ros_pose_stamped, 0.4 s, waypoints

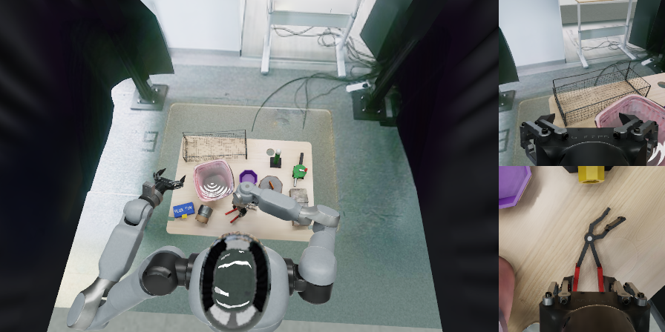R 299 52 22, -13 16 -98, -80 -60 1, 47. L 429 345 267, 79 -21 -57, -27 -96 -1, 102. Camera 13 -20 1427, 37 1 -93, 5 -100 1
right_pose: {position: {x: 0.2989, y: 0.0517, z: 0.0225}, orientation: {x: -0.888, y: 0.447, z: 0.095, w: 0.044}}
right_gripper: {position: 0.0472}
left_pose: {position: {x: 0.4289, y: 0.3448, z: 0.2666}, orientation: {x: 0.877, y: -0.124, z: 0.461, w: 0.057}}
left_gripper: {position: 0.1018}

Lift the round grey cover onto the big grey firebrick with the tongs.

right_pose: {position: {x: 0.3434, y: 0.0312, z: 0.1539}, orientation: {x: -0.812, y: 0.540, z: 0.041, w: 0.218}}
right_gripper: {position: 0.0453}
